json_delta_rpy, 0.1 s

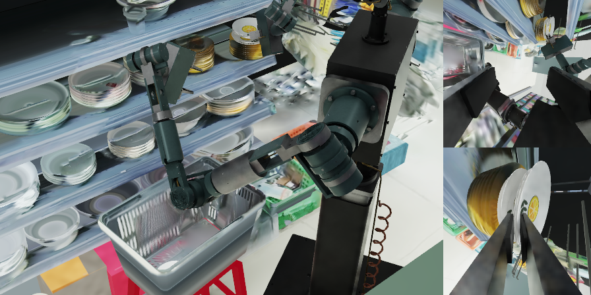R 460 -412 98, 58 -61 -54, 35 -40 84, 6. L 463 94 199, -13 -80 -58, -17 -56 81, 59. Camera -203 1415 1086, 32 -73 -61, -92 -40 0

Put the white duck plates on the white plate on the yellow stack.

{"right": {"position": {"x": 2.1, "y": 0.4, "z": -0.7}, "rotation": {"roll": -0.1, "pitch": 0.0, "yaw": 0.1}, "grip": 0.00}}
